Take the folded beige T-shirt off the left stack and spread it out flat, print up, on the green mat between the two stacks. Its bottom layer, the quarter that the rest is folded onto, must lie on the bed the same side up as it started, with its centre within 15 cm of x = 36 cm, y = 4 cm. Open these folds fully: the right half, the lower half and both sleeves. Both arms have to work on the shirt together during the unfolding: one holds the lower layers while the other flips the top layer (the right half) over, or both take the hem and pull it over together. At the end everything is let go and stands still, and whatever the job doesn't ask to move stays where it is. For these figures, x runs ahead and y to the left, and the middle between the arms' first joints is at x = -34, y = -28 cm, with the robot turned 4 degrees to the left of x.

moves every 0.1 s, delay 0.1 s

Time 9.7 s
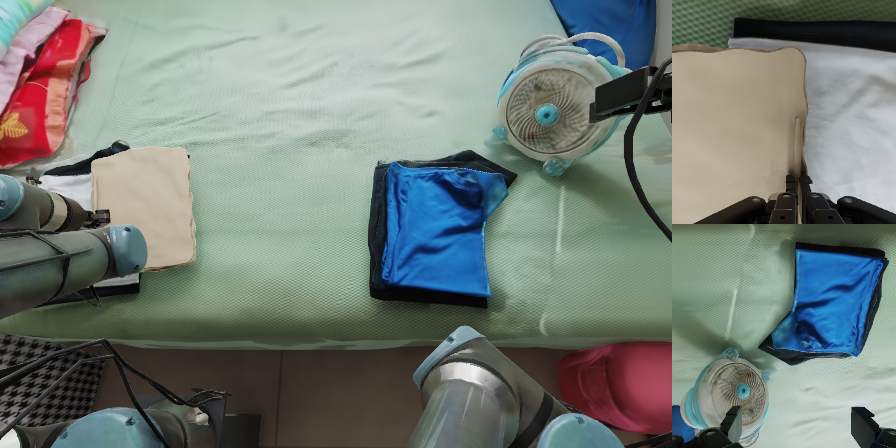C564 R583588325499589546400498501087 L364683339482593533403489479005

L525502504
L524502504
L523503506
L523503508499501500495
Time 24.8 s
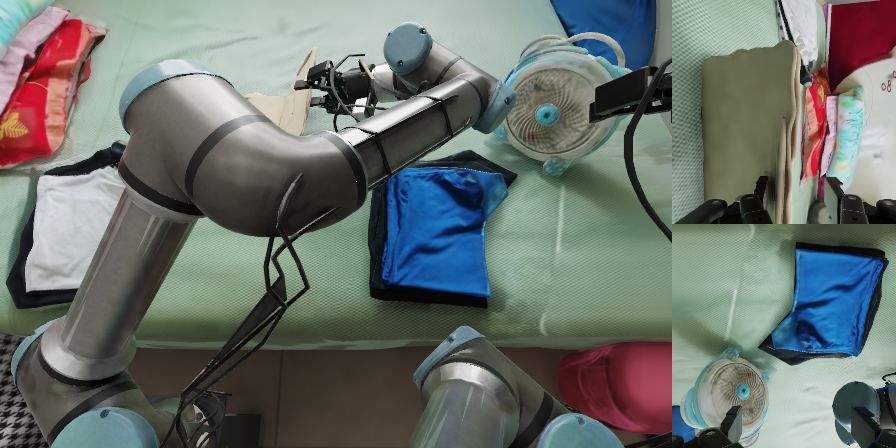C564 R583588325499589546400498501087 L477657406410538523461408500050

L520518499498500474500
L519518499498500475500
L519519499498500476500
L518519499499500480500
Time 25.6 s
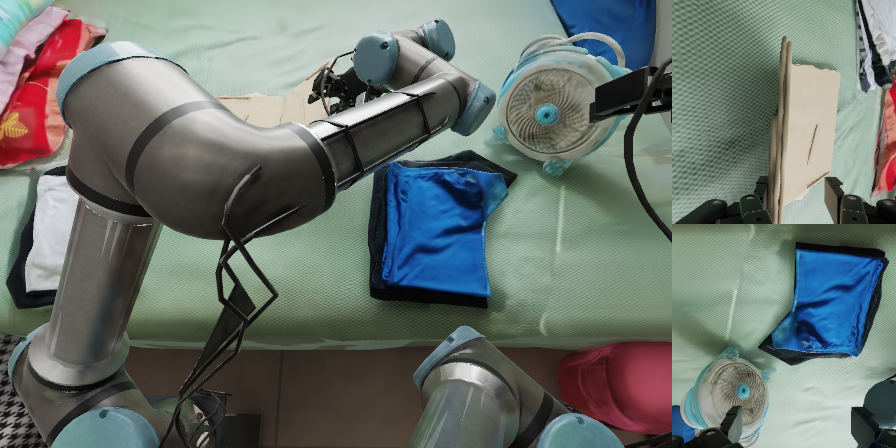C564 R583588325499589546400498501087 L486666406431569522430429502050

L516519498500500490500
L515520499500500491500
L514521499500500492500
L513521499499500493500
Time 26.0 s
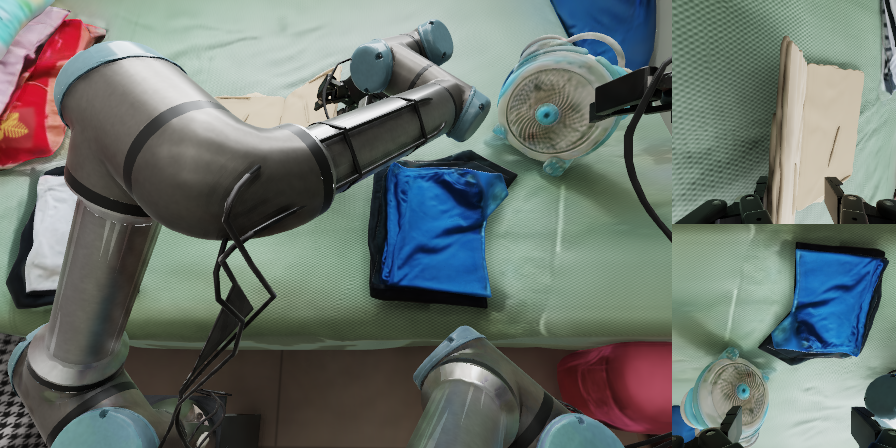C564 R583588325499589546400498501087 L489671406437574522424435502050

L512523499499500494500
L512524498499500495500
L512524498499500495500
L511524498500500495500
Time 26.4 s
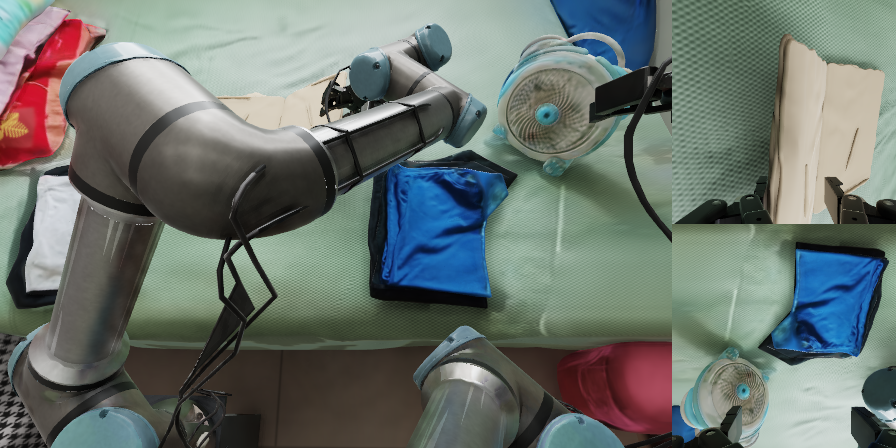C564 R583588325499589546400498501087 L492676406441578521421439503050

L511525498500500495500
L510525498500500496500
L510525498499501496500
L510525498499501496500
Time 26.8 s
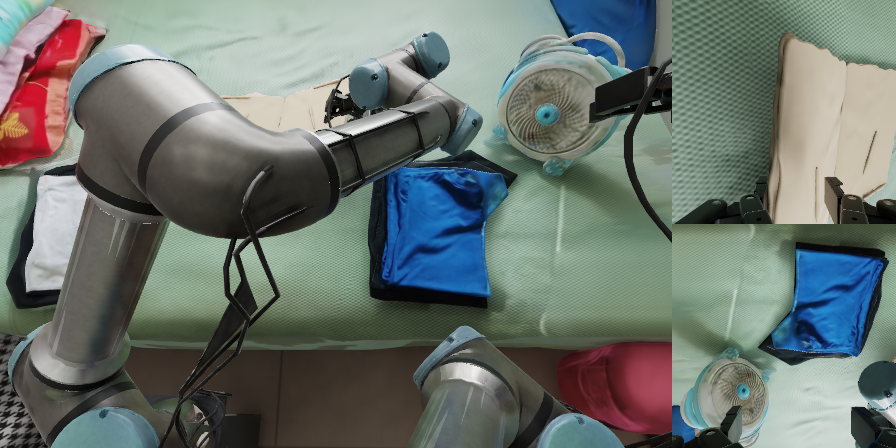C564 R583588325499589546400498501087 L495681405444580521418442502050

L510525498499501496500
L509525498499500496500
L509525498500500497500
L508526498
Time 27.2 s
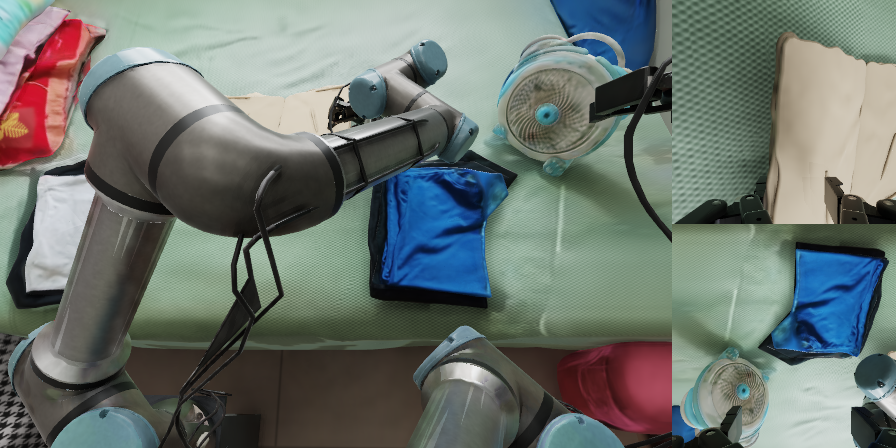C564 R583588325499589546400498501087 L497687405447582521417445503050

L507525498500500498500
L511519498
L515513498
L518505498
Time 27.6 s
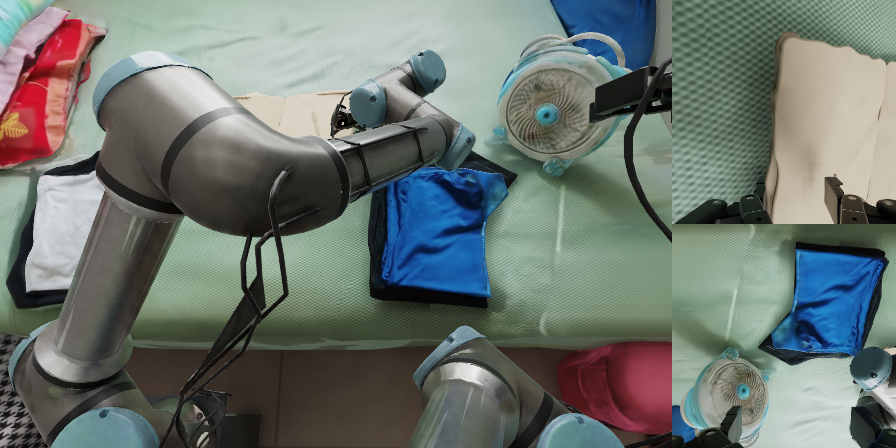C564 R583588325499589546400498501087 L498692405448583521416446503050

L520499498
L518493498
L517488497
L513483498
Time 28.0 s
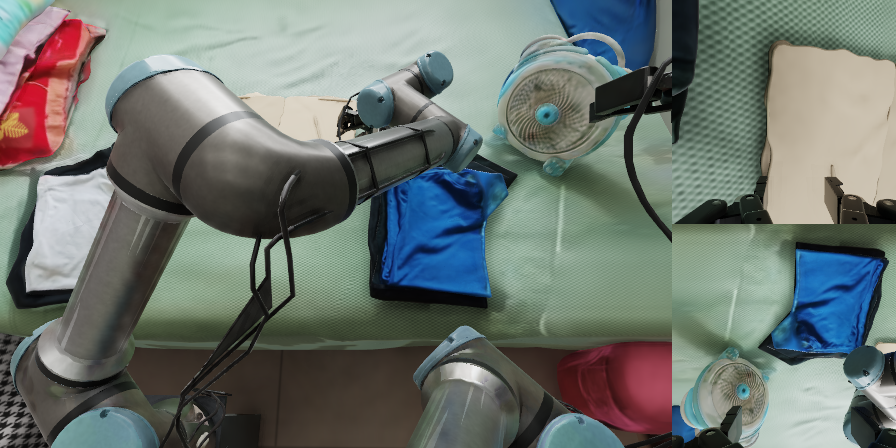C564 R583588325499589546400498501087 L502692405449583521415447503050

L510480498
L508478498
L506475499
L504475499
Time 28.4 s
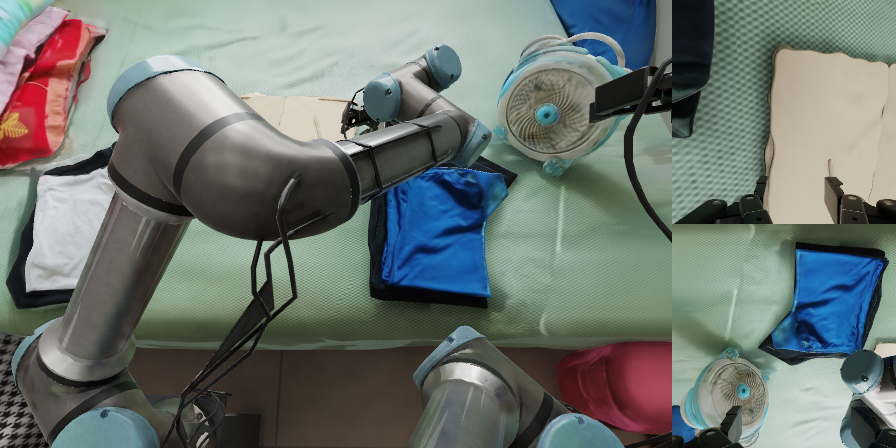C564 R583588325499589546400498501087 L505688405448583521416447503050

L503474499
L502475499
L502480499
L502486499
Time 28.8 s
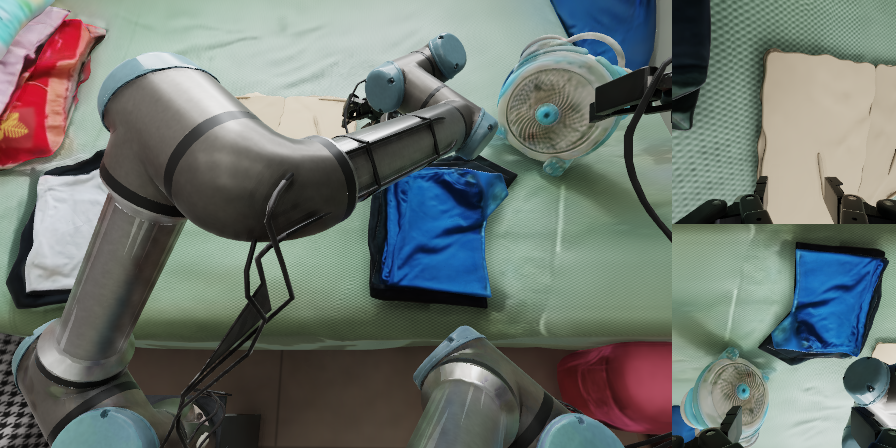C564 R583588325499589546400498501087 L505683405448583521415447503050

L502491499
L502495499
L502497499
L501498499
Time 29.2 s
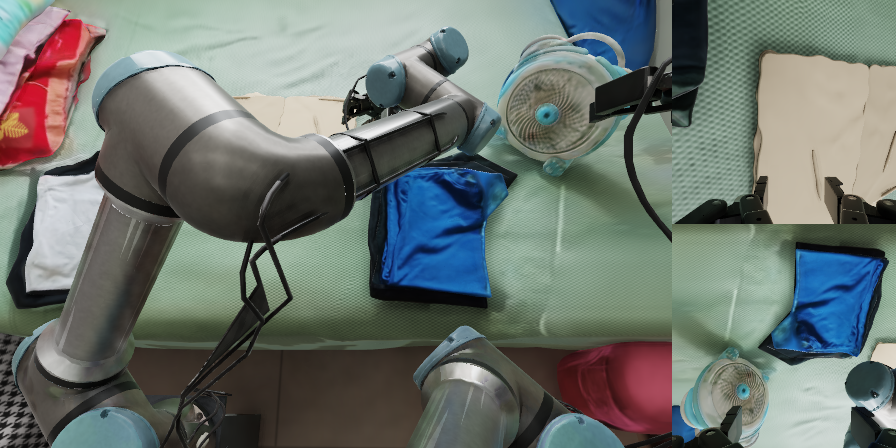C564 R583588325499589546400498501087 L505680405448583521415447503050

hold
hold
hold
hold
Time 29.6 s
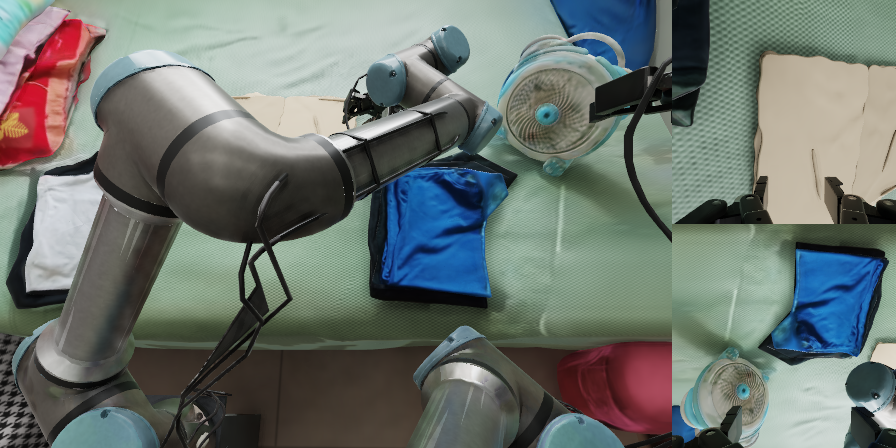C564 R583588325499589546400498501087 L506680404449583521415447503050

L495503504500497498500
L482507514501488494500
L462512528502474487500
L437518546503458480500
L412522560504443473500
L390523573505430468500
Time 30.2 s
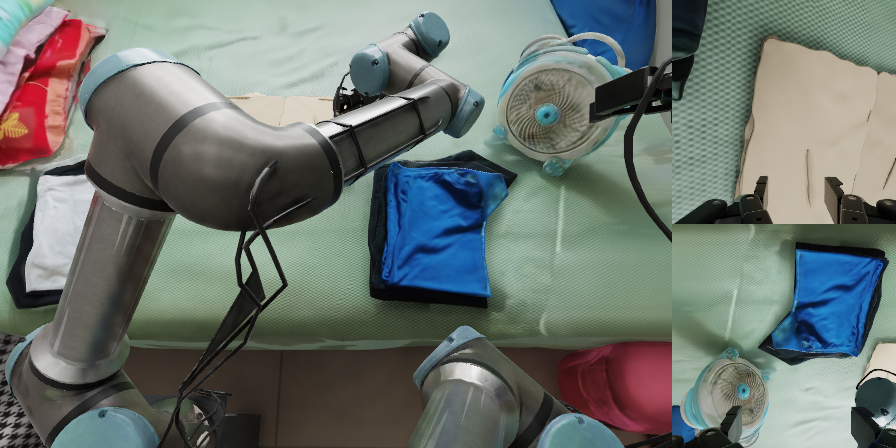C564 R583588325499589546400498501087 L498682410453588513412455486050

L409518559504443474500
L395515564504436472500
L383510565504432471500
L404507552503445477500
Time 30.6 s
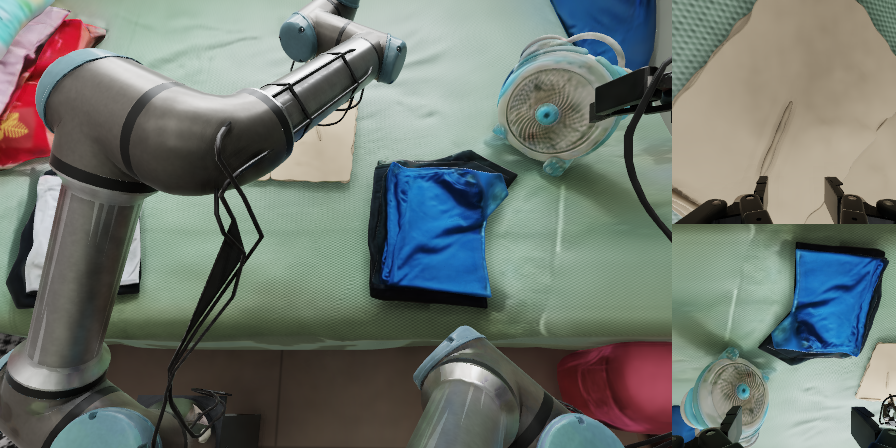C564 R583588325499589546400498501087 L474686425473596497423477440050

L390503554503441475500
L384499552502440475500
L407499540502453480500
L403496538502453480500
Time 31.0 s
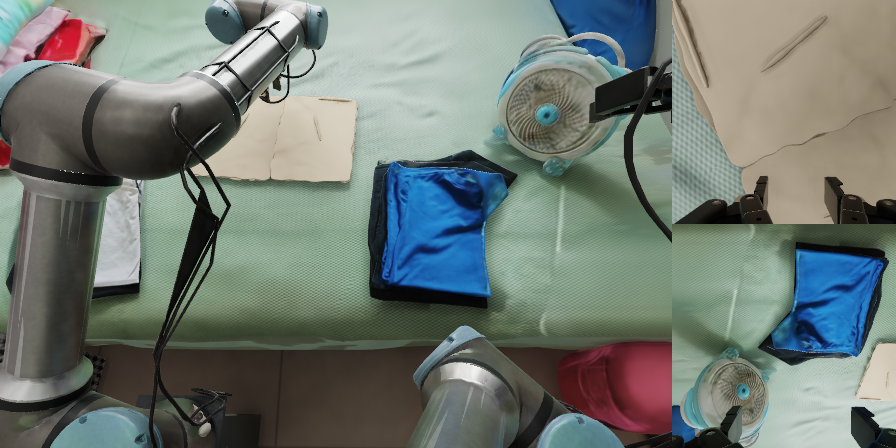C564 R583588325499589546400498501087 L449687438497600492458492409050

L411494531501459482500
L425495525501466485500
L445496517501476489500
L465499510500485493500
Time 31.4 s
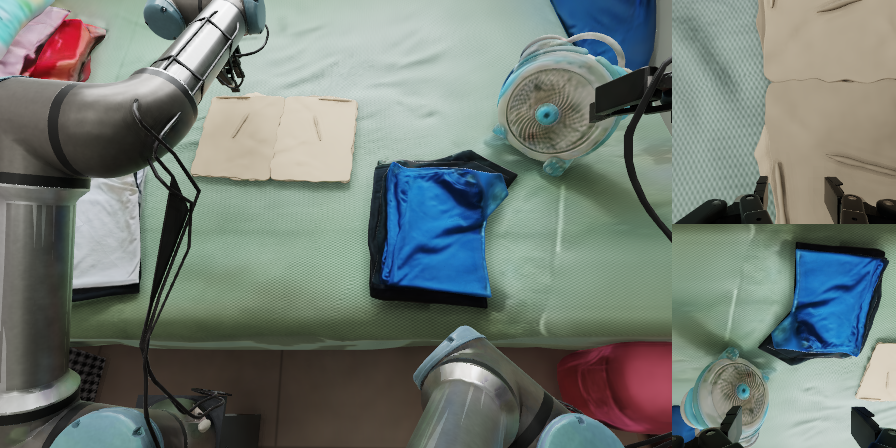C564 R583588325499589546400498501087 L428685446515599496491497400050

L481500506500492496500
L490501503500496498500
L495502502
L497502501
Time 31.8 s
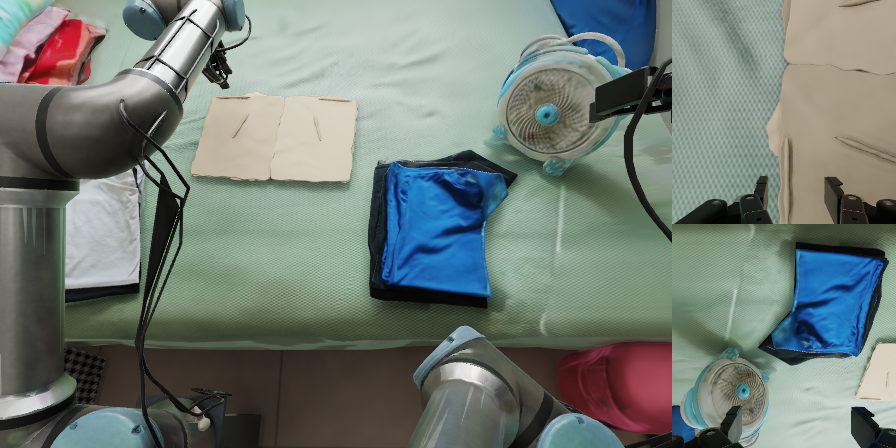C564 R583588325499589546400498501087 L422685448520598498501498400050

L498502500
L499502500
hold
hold
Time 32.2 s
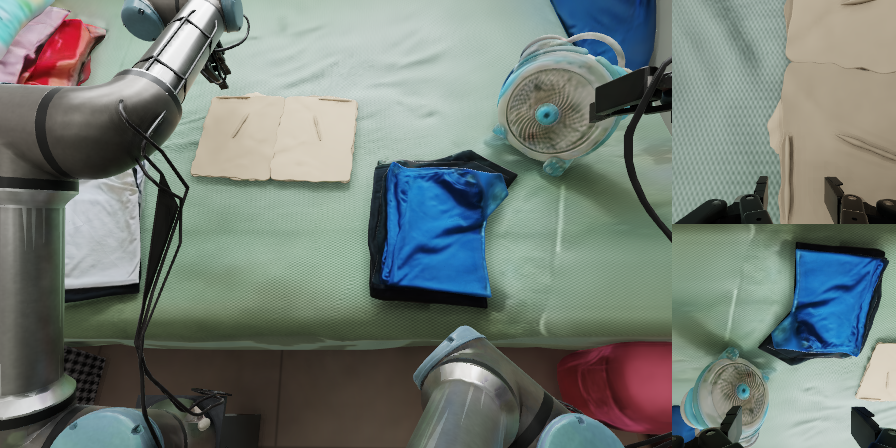C564 R583588325499589546400498502087 L421685448520598498501498400050

R500500501
R501498503500501501500
R501497508500503503500
R502494513499505504500
R503492520499507506500
R504491527498509508500
R505490533497511510500
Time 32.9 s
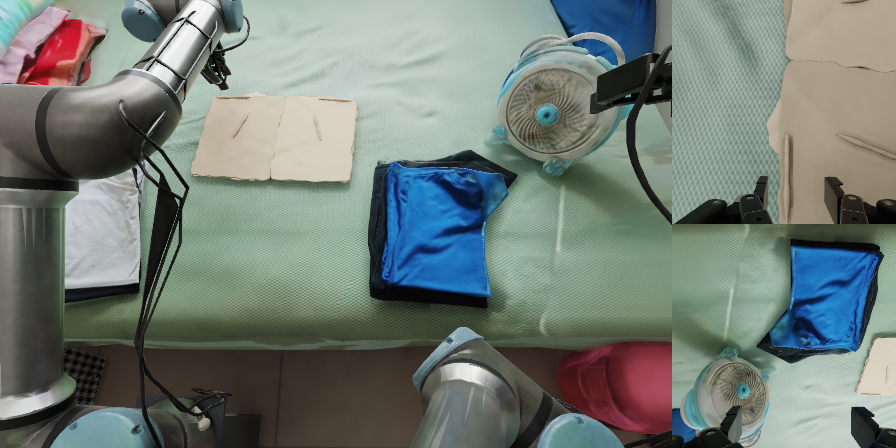C564 R583587328498589546400495505087 L421685448520598498501497400050

R505490540497512512500
R505490548496514513500
R504492555496516515500
R502494562495518516500
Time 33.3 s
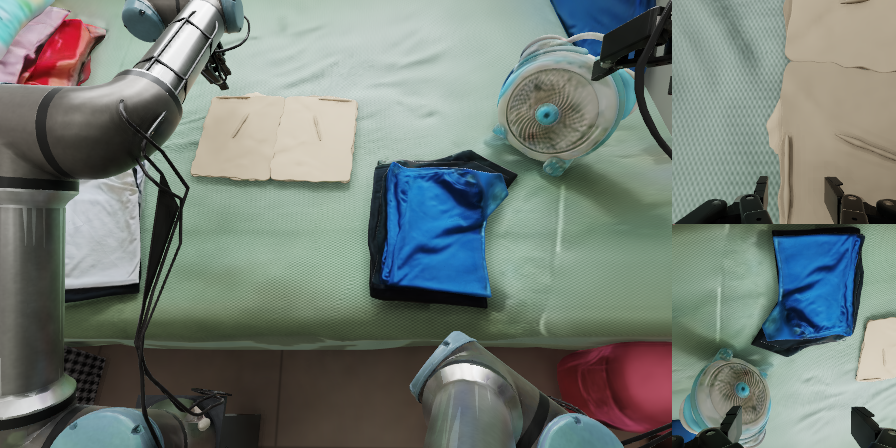C564 R584585337494590544402486515087 L421685448520598498501497400050

R499498569494519517500
R496502576493521517500
R492507582491522518500
R487513588490523518500
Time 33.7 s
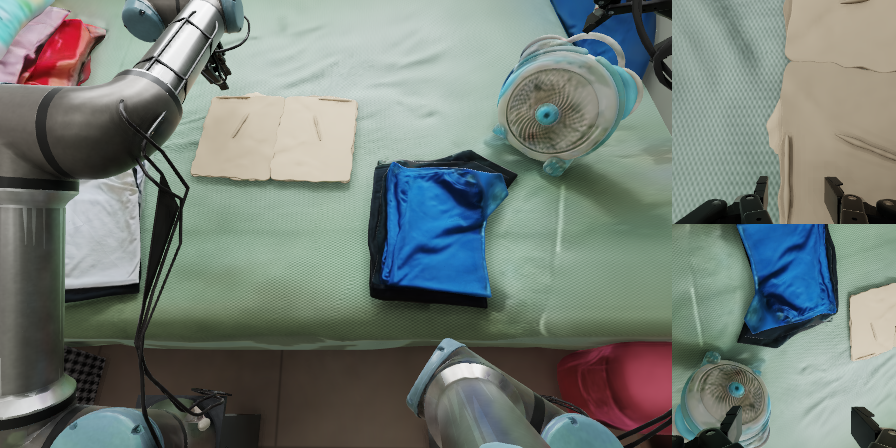C564 R585584353488590541409474531087 L421685448520598498501497400050

R482520593489524518500
R476527597488525517500
R469535599487526517500
R462543601486526516500
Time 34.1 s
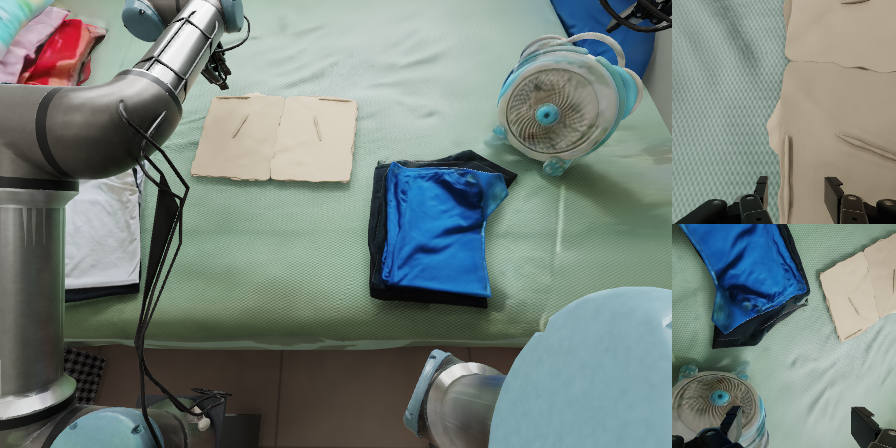C564 R581588375482592536421465551087 L421685448520598498501497400050

R454551601485527516500
R447559600485527515500
R440567597484527514500
R451554573488520510500
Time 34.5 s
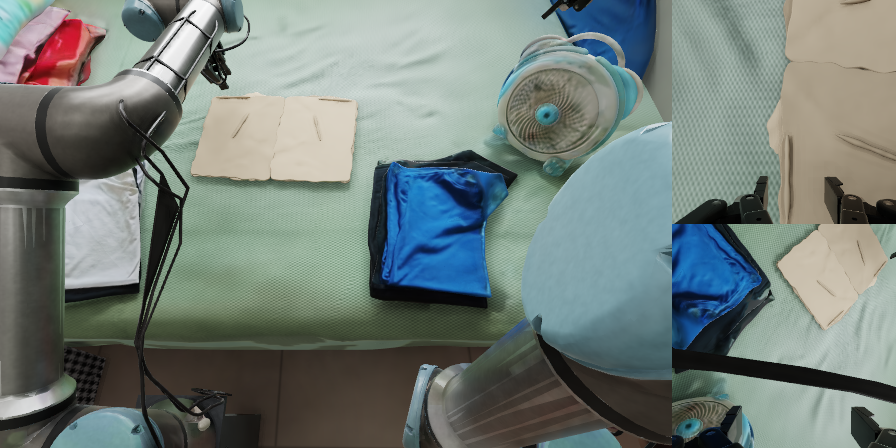C564 R571599399477593529440463571087 L421685448520598498501498400050

R446559570487520510500
R440565567487521509500
R431574568485523509500
R422584567484524509500
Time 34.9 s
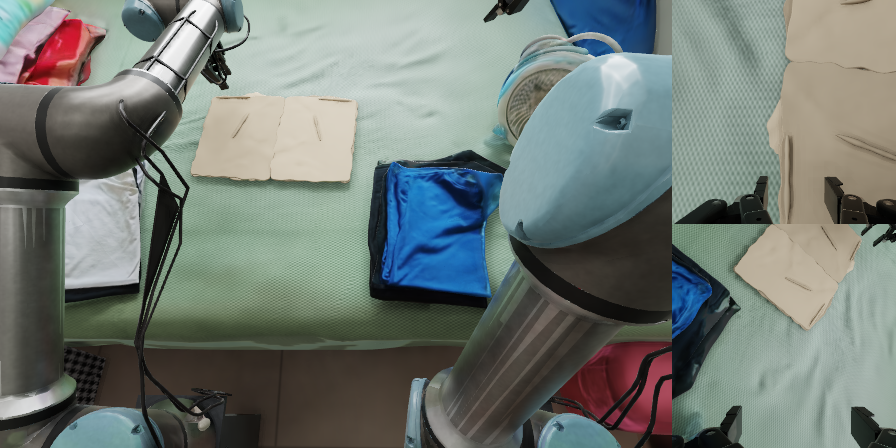C564 R558614417473593523457467584087 L421685448520598498501498400050

R438567551488519506500
R434571546488519506500
R431574542487519505500
R424582540486520505500
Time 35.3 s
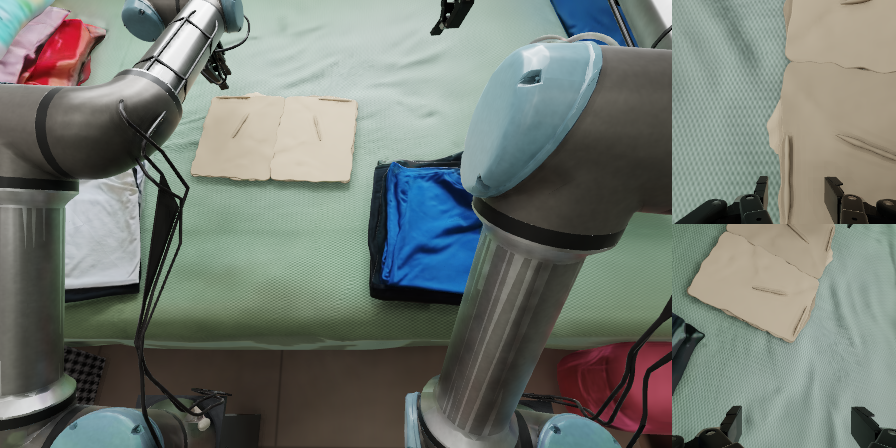C564 R541631431471594517475475594087 L421685448520598498501498400050

R419588537486521504500
R417590531486521504500
R419589525486520503500
R423585519487518502500
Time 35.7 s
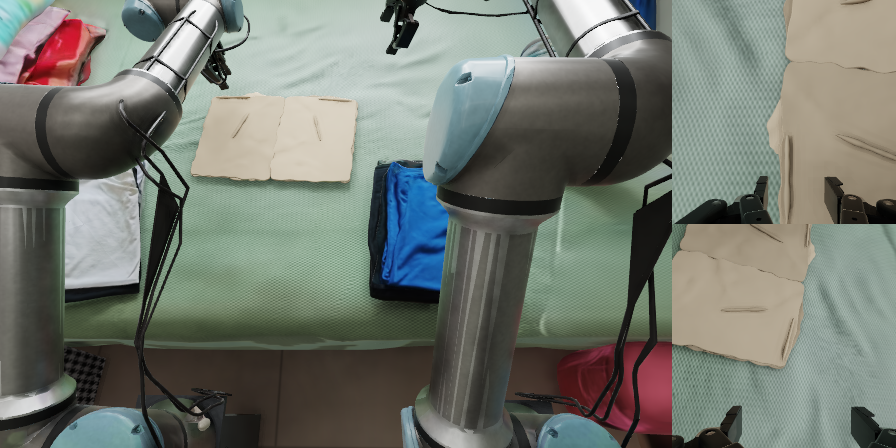C564 R522651440470595512492485599087 L421685448520598498501498400050

R429580513488517502500
R436573509490515501500
R444564505491513501500
R453554503493511500500
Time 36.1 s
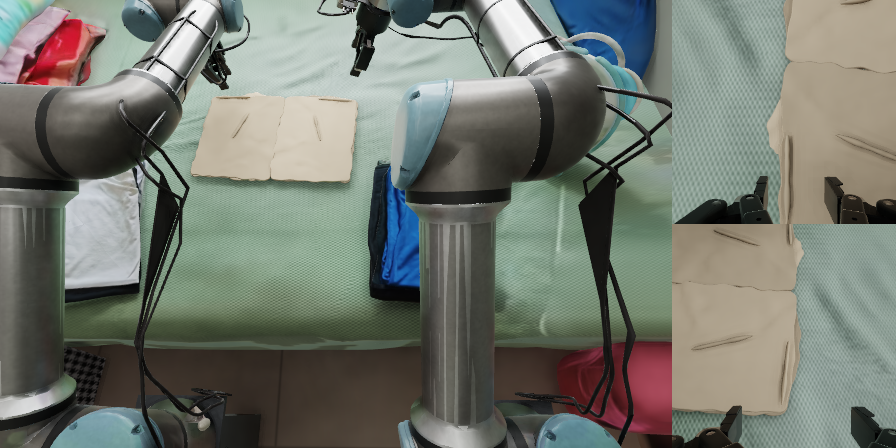C564 R505670443469595506507496600087 L421685448520598498501498400050

R462543501494509500500
R473532500496506500500
R483521500497504500500
R490512500
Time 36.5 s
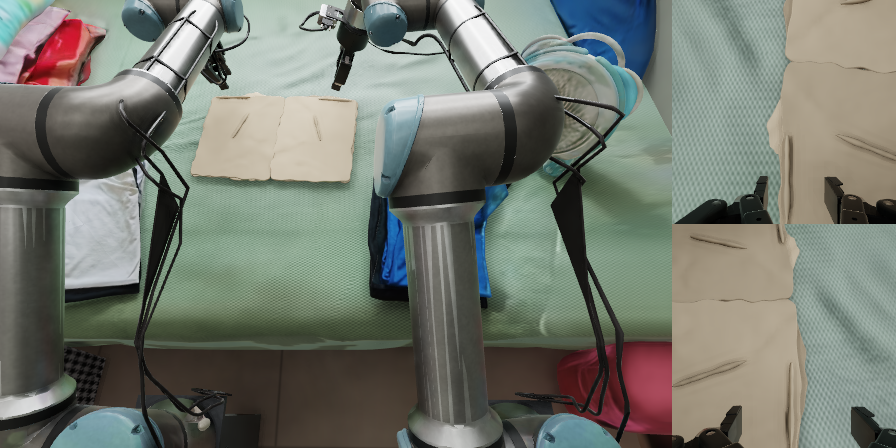C564 R495681444470595504515501599087 L421685448520598498501498400050

R495507500
R498504500
R499502499
hold
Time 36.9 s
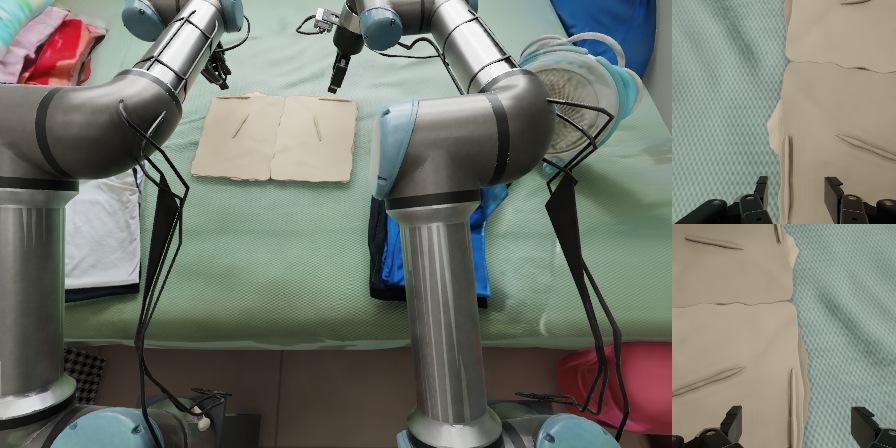C564 R494683444470595503516502599087 L421685448520598498501498400050

hold
hold
R500507500500500500460 L500506501500500500470
R500513501500500500460 L500512502500501500470
R500518501500500500460 L500518502500501500470
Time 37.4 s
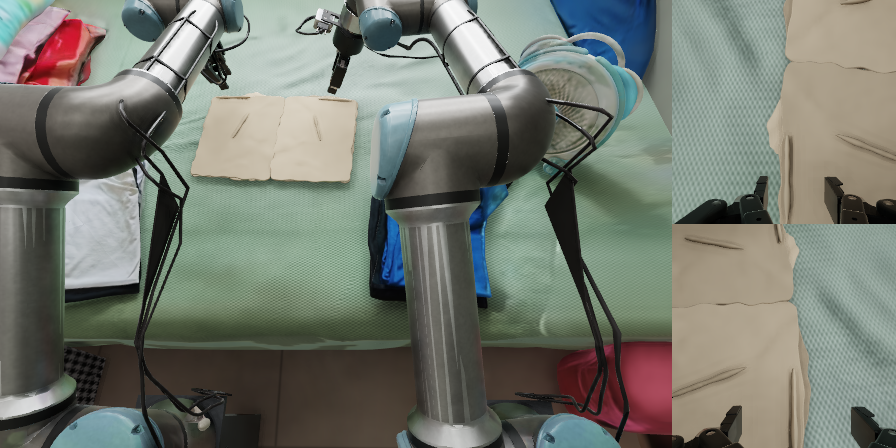C564 R493684444470595503516502599087 L421685448520598498501498400049

R500521502 L499523503
R500522502500501500460 L499525504500501500486
R500523502500501500460 L499525504
R500523502500501500473 L499526504
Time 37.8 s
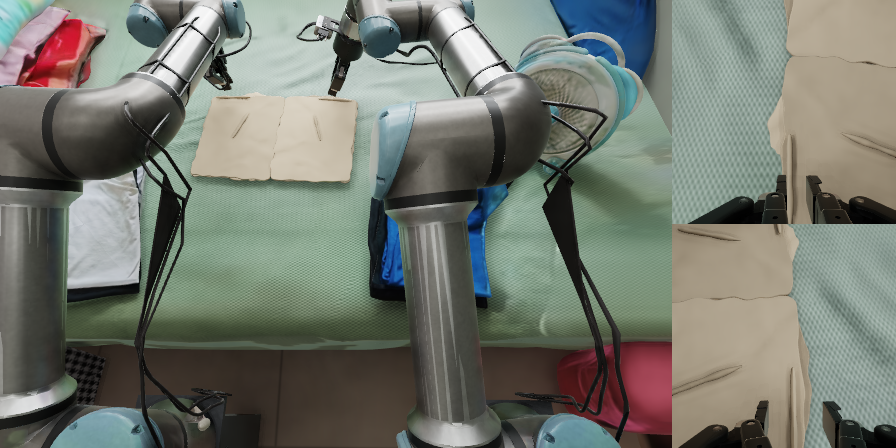C564 R493688444470595503516502599047 L421690449520598498500498400019

R500524501500501500473 L499526503
R501524501500500500480 L500526502
R501519500500500500493 L500521501
R501514500 L500516500
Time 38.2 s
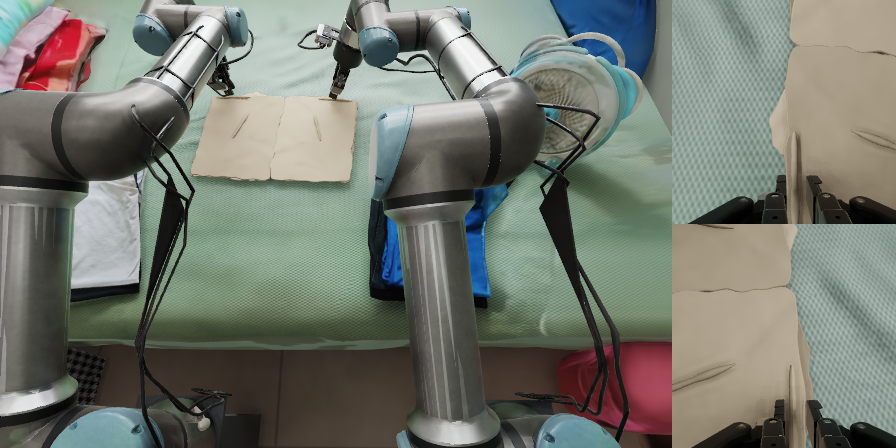C564 R493694444470595503517502599021 L421695450520598498500498400020

R501511500 L500514499
R501509500 L500512499
R501508500 L500511499
R501508500 L500510499
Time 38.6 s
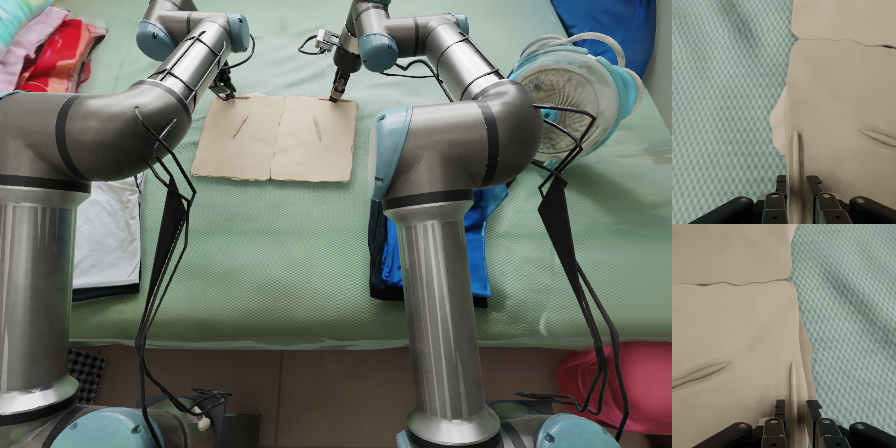C564 R493697444470595503517502599020 L421698450520598498500498400020

R501506500 L500509499
R501505500 L500508499
R501503500 L500506499
R501502500 L500505499
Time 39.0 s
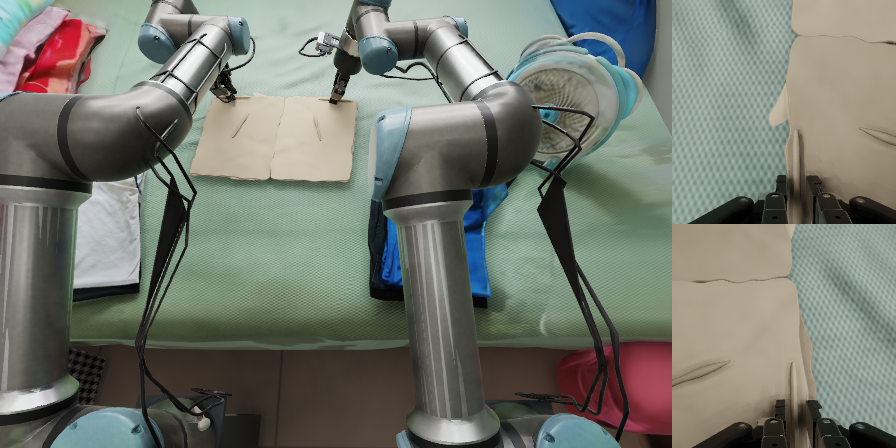C564 R493698444470595503517502599020 L421700450520598498500498400020

R501502500500500500480 L500504499500500500480
R501502500500500500480 L500503499500500500480
R501501500500500500480 L500503500500500500480
L500502499
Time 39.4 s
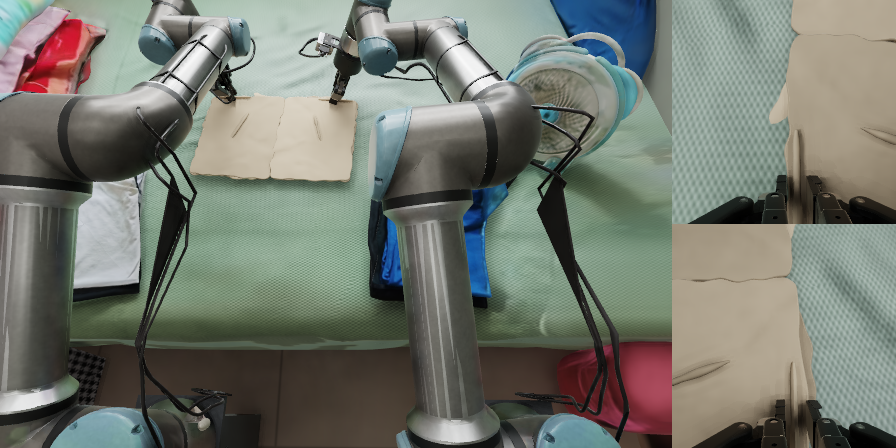C564 R493699444470595503517502599015 L421700450520598498500498400013

R501501499500500500490 L499500497499500501493
R501501500500500500494 L499500497499500501493
R501501500500500500495 L499500497499500501494
R501500500500500500495 L499500497
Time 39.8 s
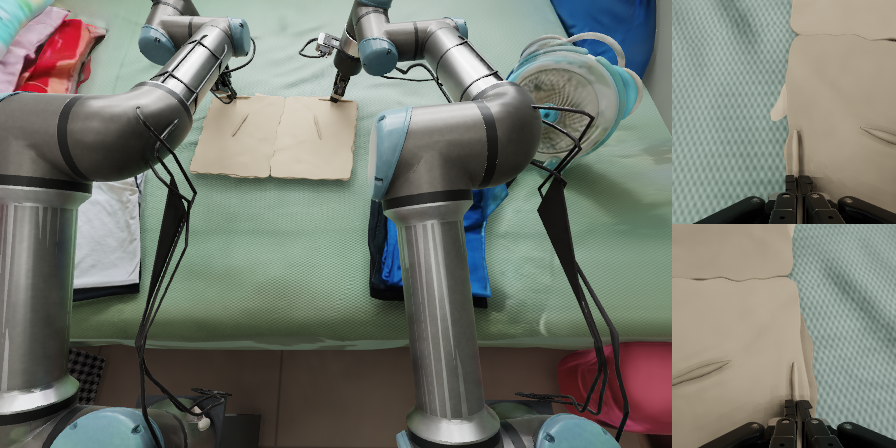C564 R493699444470595503517502599005 L421700450520598498500498400006

L499500498
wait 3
R500494499502500500496 L500494498502500500495
R500488499505500499496 L500488498504500500495
R500482499507500499496 L500482498507500499495
R500476499509500499496 L500477499509500499495
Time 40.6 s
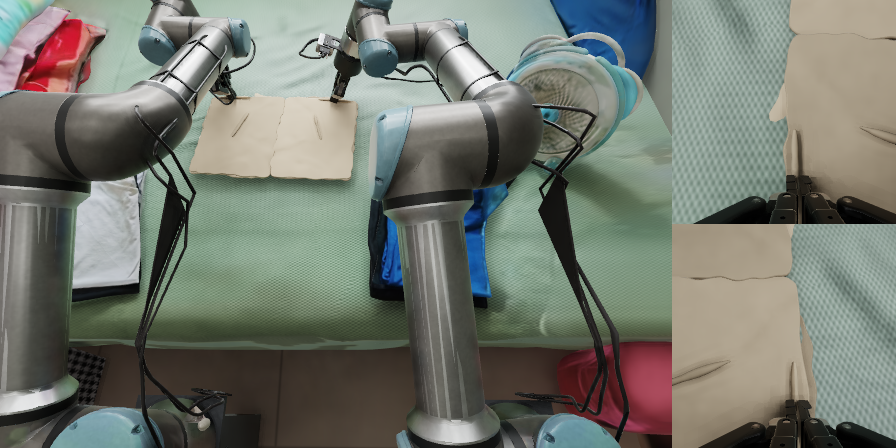C564 R493699444470595505517501599004 L421700449519598499500499400005

R499472500510500499496 L500473500510500499495
R499470500511500499496 L499472499510500499495
R499469499511500499496 L499472498510500499495
R498469498511500499496 L499472498511500499495
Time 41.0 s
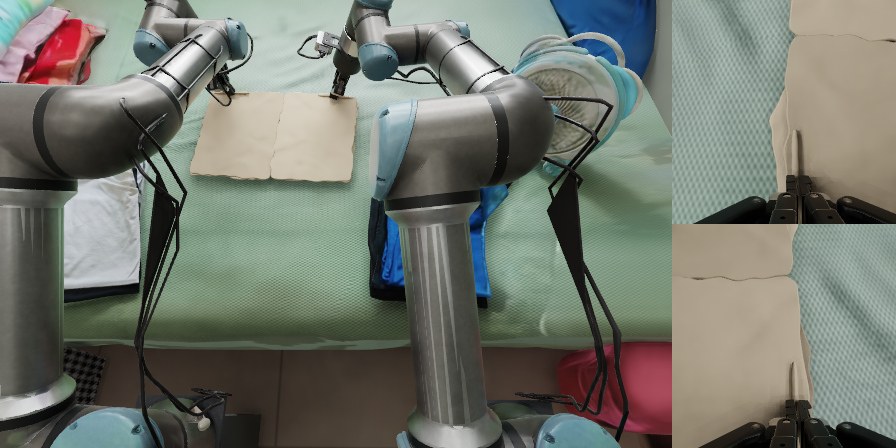C564 R493694444470595511517493598004 L421695449520598506500506400005

R498469498511500499496 L499472497511500499495
R498469497511500499496 L499472497511500499495
R498469497511500499496 L499472496511500499495
R498469497511500499496 L499472496511500499495
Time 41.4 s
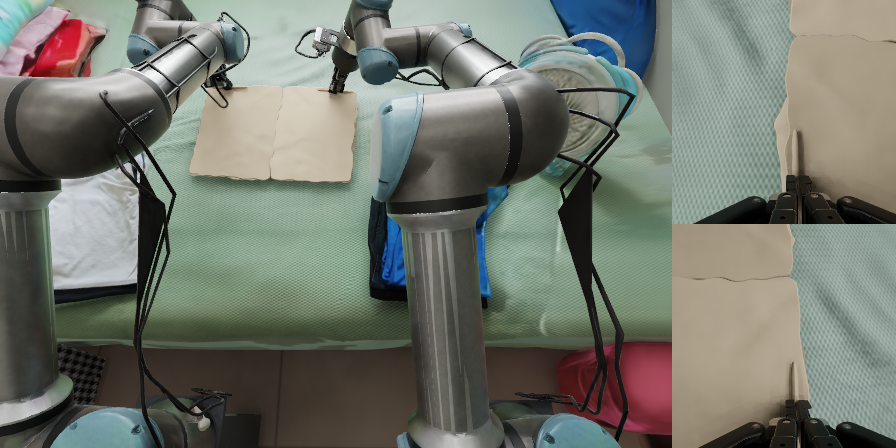C564 R493688443471594519516485597004 L421689448521597515500515401005

R498470496511500499496 L499473495511500499495
R498470495511500499496 L499473495510500499495
R498470495511500499496 L498473494510500499495
R498470494511499499496 L498473494510500499495
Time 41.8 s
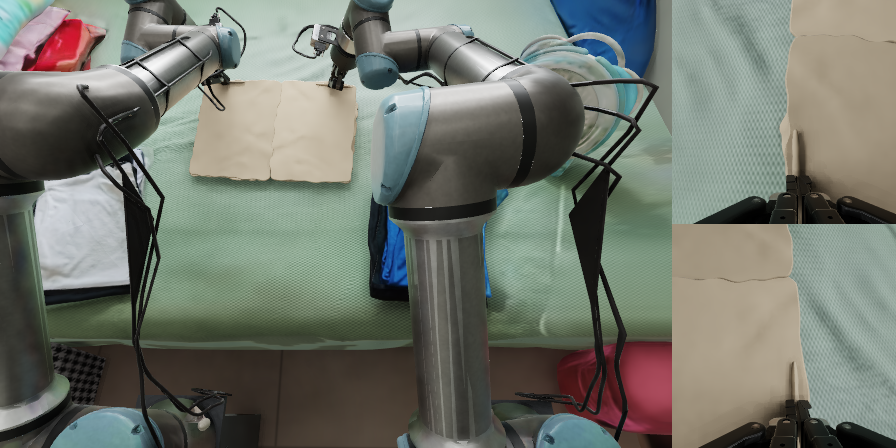C564 R493682442472592527516476596004 L421683447522595523500524403005

R498474495509499499496 L498477495509500500495
R498475495509499499496 L499478494509500500495
R498475494510500499496 L499478493509500500495
R498473493510500500496 L499477492510500500495
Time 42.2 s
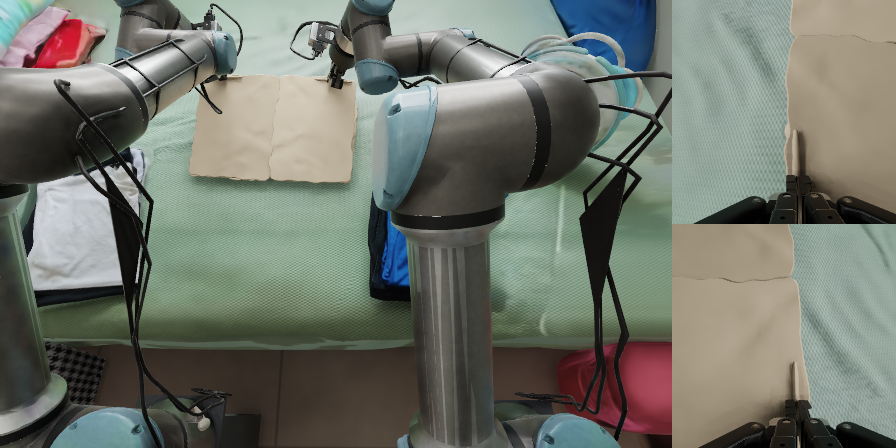C564 R492677440472590534515469594005 L421678445522593530500531405005

R498472492511500500496 L499476492510500499495
R498471491511500500496 L499475491510500499495
R498471491511500499496 L500474491510500499495
R498471490511500499496 L500475490510500499495
